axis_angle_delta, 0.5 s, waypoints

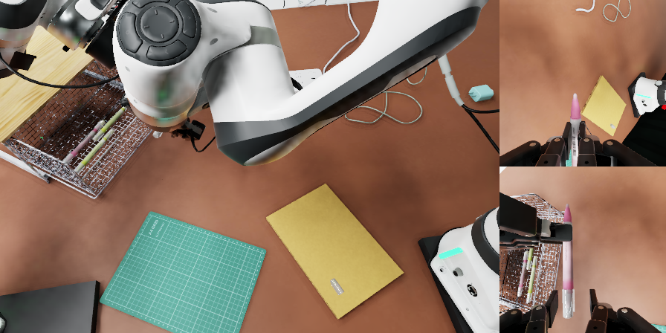R 269 66 249, 44 22 -87, -39 -83 -40, 40. L 350 49 247, -29 -64 -71, -30 -64 71, 12. Camera -133 -55 716, 53 -5 -85, -13 -99 -3

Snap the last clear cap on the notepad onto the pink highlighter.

right position: -2.1 -0.9 1.9; rotation: -0.55 0.46 0.70 2.4; gripper: 4.0
left position: -0.1 0.0 0.0; rotation: 0.03 -0.05 -1.00 0.1; gripper: 0.0
